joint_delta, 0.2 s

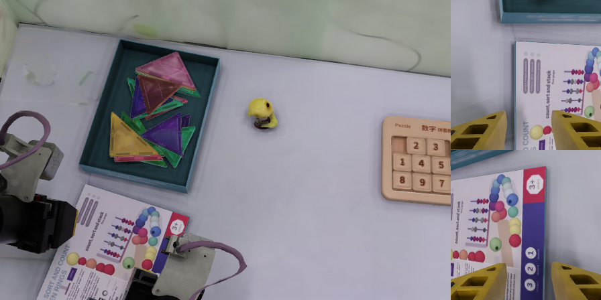R joints 79 95 54 -27 29 87, 145 93 59, 53 21 -82, -14 -93 -33, 34. L joints 22 69 39 -49 23 26, 216 248 71, 30 -30 -91, -15 -95 26, 34. Camera 56 -2 817, 35 4 -94, 11 -99 0

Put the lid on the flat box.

R500500500500500500501 L547464477463544564501
